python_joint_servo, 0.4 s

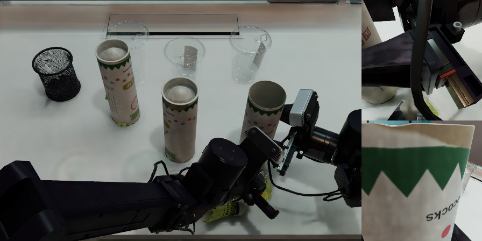R joints 3 115 46 65 -59 -6, 425 -130 116, 46 89 -4, 89 -46 1, 64. L joints -53 117 69 16 -1 1, 341 -133 71, 52 -66 -54, -78 -62 1, 16. Camera -4 9 702, 59 1 -81, 1 -100 -1
right.servo_j([0.048, 2.011, 0.800, 1.142, -1.036, -0.100])
right.gripper.move(0.064)
left.servo_j([-0.920, 2.038, 1.204, 0.283, -0.018, 0.009])
left.gripper.move(0.016)

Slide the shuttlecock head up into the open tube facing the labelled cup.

right.gripper.move(0.023)
left.servo_j([-0.860, 1.831, 1.439, -0.315, 0.100, -0.049])
left.gripper.move(0.000)
